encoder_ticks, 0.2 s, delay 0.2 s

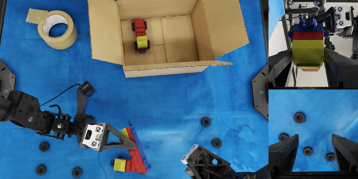R joints 36 4 13 -1 68 -8, -220 -157 148, -4 8 -100, 72 70 3, 42. L joints -22 14 47 -12 -62 -85, -150 13 157, -21 -98 0, 0 0 100, 31. Camera -135 11 681, 21 -2 -98, 1 -100 2
2454,2090,2197,2037,2822,1954,42,1795,2211,2584,1914,1343,1084,31

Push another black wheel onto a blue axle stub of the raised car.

2495,2161,2298,2051,2709,2337,43,1793,2208,2594,1912,1342,1085,20
